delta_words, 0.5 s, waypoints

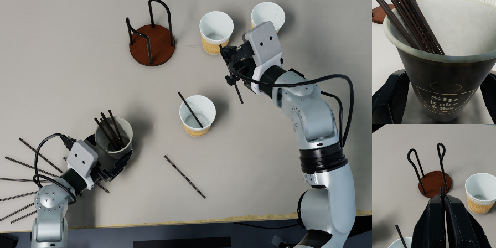R 70 734 384, -63 39 68, 77 18 61, 3. L -139 898 265, 63 26 73, 76 -1 -65, 61. Camera 939, 0 95 32, 100 0 0

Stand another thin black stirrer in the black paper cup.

R left 65 up 30 near 3 tipaway 7 ccw 5 tipleft 7 close 3 L right 0 close 3
